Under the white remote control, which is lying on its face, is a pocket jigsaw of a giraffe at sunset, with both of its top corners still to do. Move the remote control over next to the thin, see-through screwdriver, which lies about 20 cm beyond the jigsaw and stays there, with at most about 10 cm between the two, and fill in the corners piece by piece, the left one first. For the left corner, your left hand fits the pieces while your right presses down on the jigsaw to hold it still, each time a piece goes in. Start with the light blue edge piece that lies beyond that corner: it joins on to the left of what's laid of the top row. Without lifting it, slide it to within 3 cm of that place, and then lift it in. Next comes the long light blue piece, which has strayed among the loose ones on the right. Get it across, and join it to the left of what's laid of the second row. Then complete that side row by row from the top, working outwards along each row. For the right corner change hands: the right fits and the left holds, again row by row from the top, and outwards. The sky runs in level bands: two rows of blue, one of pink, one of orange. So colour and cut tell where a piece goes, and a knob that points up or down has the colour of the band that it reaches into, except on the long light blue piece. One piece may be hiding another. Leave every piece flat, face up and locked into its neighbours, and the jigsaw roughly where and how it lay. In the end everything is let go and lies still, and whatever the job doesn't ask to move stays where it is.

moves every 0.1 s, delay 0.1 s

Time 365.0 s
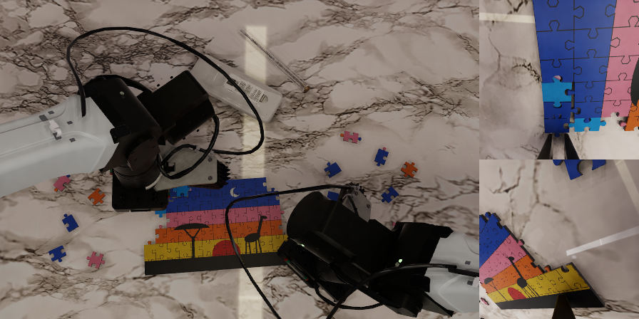C572 R520711293456588519570547446000 L474713314500600500503500400010

R510506504500503495500
R510506504500503495500
R510506504500503495500
R510506504500503495500
R510506504500503495500
R510506504500503495500
R510506504500503495500 L500500500500500500495
R510506504500503495500
R510506504500503495500
R510506504500503495500
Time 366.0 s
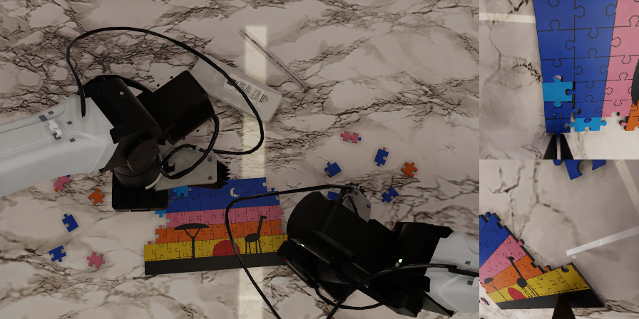C572 R520711293456588519570547446000 L474713314500600500503500400003

R510506504500503495500
R510506504500503495500
R510506504500503495500
R510506504500503495500
R510506504500503495500
R510506504500503495500
R510506504500503495500
R510506504500503495500
R510506504500503495500
R510506504500503495500
R510506504500503495500
R510506504500503495500
R510506504500503495500
R510506504500503495500
R510506504500503495500
R510506504500503495500 L500499501
R510506504500503495500 L501498501
R510506504500503495500 L501496501
R510506504500503495500 L501494501
R510506504500503495500 L500492501
R510506504500503495500 L501489501
R510506504500503495500 L501488501
R510506504500503495500 L501487501
R510506504500503495500 L501488501
R510506504500503495500 L501489501
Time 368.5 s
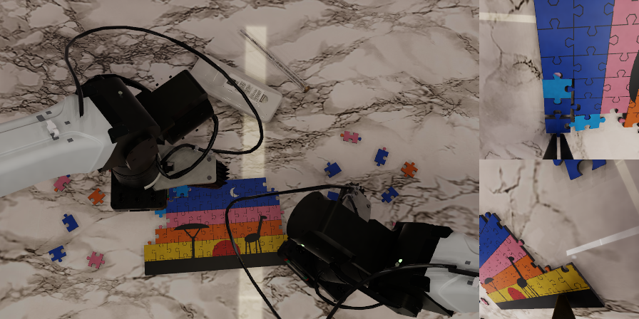C572 R520711293456588519570547446000 L474712314500600501503501400003

R510506504500503495500 L502490502
R510506504500503495500 L502491502
R510506504500503495500 L503492502
R510506504500503495500 L503492503
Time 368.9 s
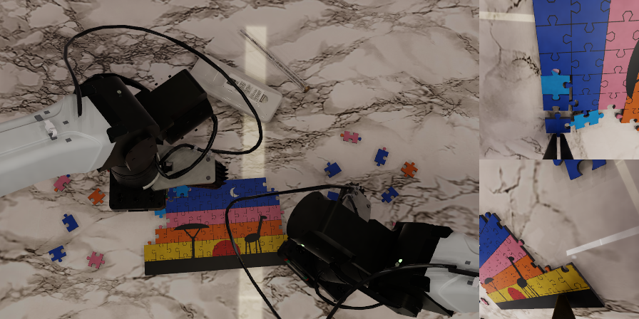C572 R520711293456588519570547446000 L473711313499600500503500400003

R510506504500503495500 L504493503
R510506504500503495500 L503495502
R510506504500503495500 L501498501
R510506504500503495500
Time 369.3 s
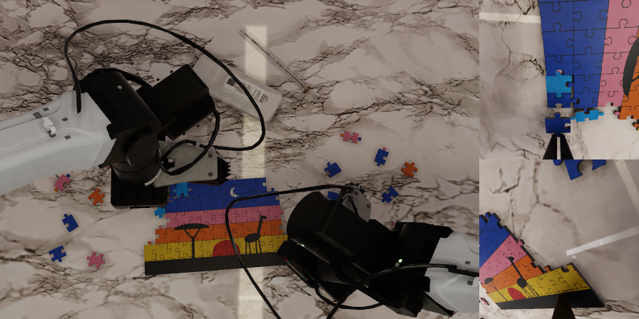C572 R520711293456588519570547446000 L474709314500600500503500400003

R510506504500503495500
R510506504500503495500
R510506504500503495500
R510506504500503495500 L501489501
R510506504500503495500 L501478501
R510506504500503495500 L500477505
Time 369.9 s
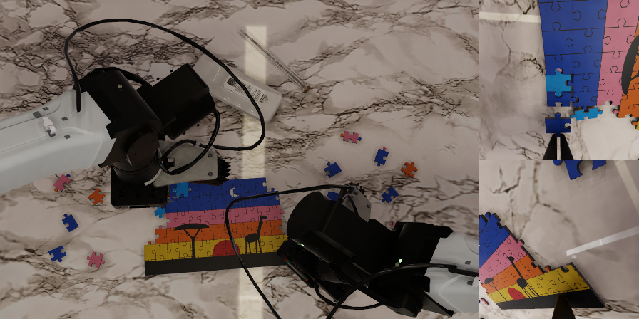C572 R520711293456588519570547446000 L475708315500600501503501400003

R510506504500503495500 L498482508
R510506504500503495500 L491500511
R510506504500503495500 L486515512
R510506504500503495500 L487519509
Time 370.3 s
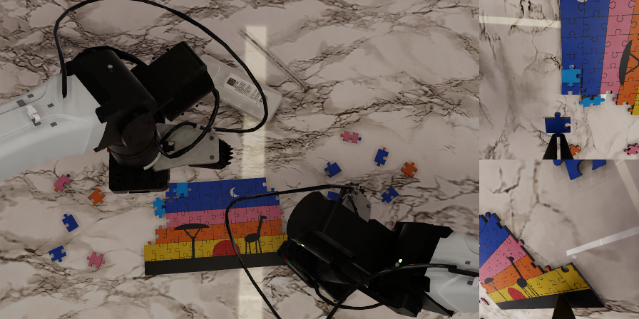C572 R520711293456588519570547446000 L474702319502600502504502400003

R510506504500503495500 L488523508
R510506504500503495500 L489527505498501502500
R510506504500503495500 L489529504497501502500
R510506504500503495500 L489530503497501503500
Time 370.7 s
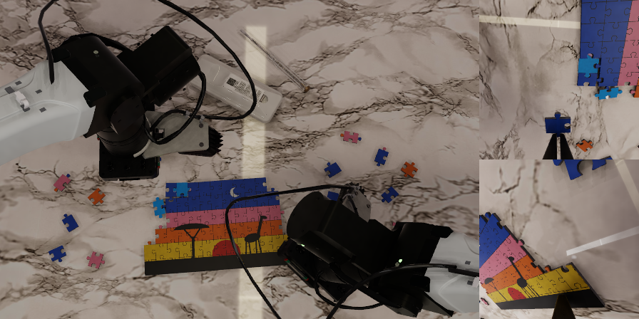C572 R520711293456588519570547446000 L471703322503600503504503400003

R510506504500503495500 L491528502497501503496
R510506504500503495500 L492530501496501503500
R510506504500503495500 L491531499496501503500
R510506504500503495500 L490531498496501503508
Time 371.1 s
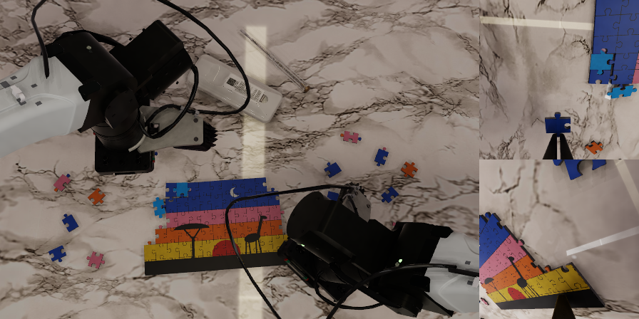C572 R520711293456588519570547446000 L470704324504600504504504400003

R510506504500503495500 L491530496496500503500
R510506504500503495500 L494529495496500503500
R510506504500503495500 L496527495496500503500
R510506504500503495500 L495527494495500503500
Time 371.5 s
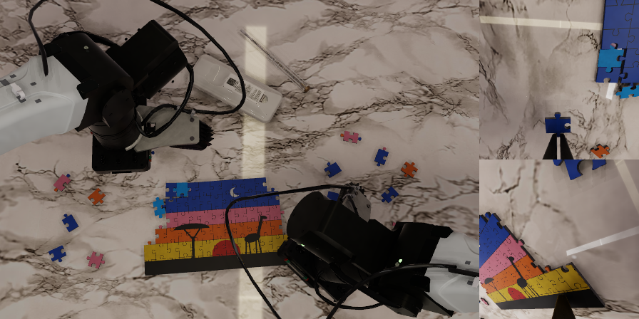C572 R520711293456588519570547446000 L470706325504600504504504400003

R510506504500503495500 L495527493495500504500
R510506504500503495500 L494525493495500503500
R510506504500503495500 L495524493496500503500
R510506504500503495500 L495523493496500503500
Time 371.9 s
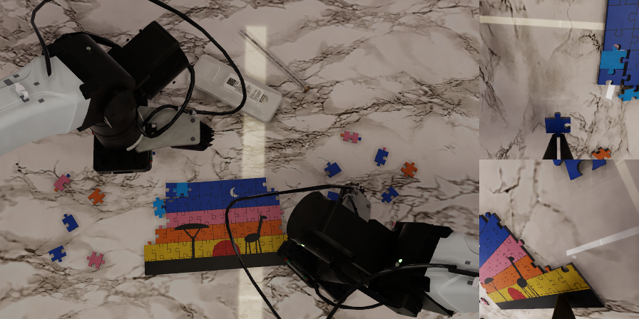C572 R520711293456588519570547446000 L470707325503600504504504400003

R510506504500503495500 L495521494496500503500
R510506504500503495500 L497514496497500502500
R510506504500503495500 L499505499
R510506504500503495500
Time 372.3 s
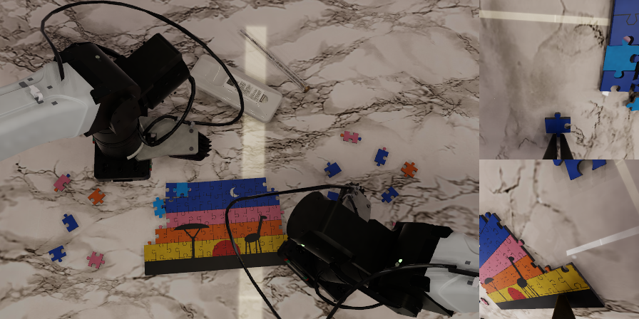C572 R520711293456588519570547446000 L468713323500600500504500400003

R510506504500503495500
R510506504500503495500
R510506504500503495500
R510506504500503495500
R510506504500503495500
R510506504500503495500 L500497500500500500524
R510506504500503495500 L500496500500500500524
R510506504500503495500 L500496501501500500517
